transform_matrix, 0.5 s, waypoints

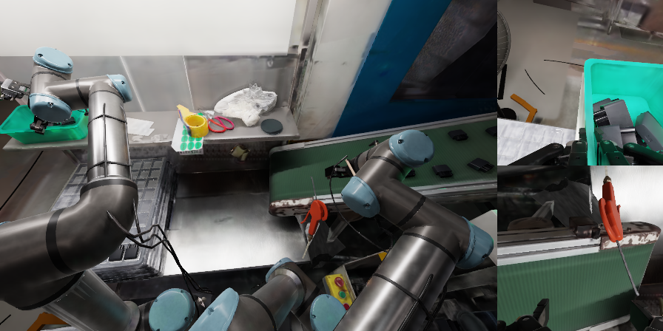R 378 -294 421, 48 0 -88, 0 100 0, 88. L 461 758 497, -3 65 -76, 96 23 16, 11. Camera -76 27 949, 68 0 -74, 4 -100 3
right matrix: -0.877 0.003 0.481 0.378 0.005 1.000 0.003 -0.294 -0.481 0.005 -0.877 0.421; gripper: 0.088
left matrix: -0.277 0.961 -0.027 0.461 0.723 0.226 0.653 0.758 0.633 0.161 -0.757 0.497; gripper: 0.011

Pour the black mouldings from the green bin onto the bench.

left matrix: -0.266 0.964 -0.022 0.399 0.728 0.216 0.651 0.740 0.632 0.157 -0.759 0.559; gripper: 0.000
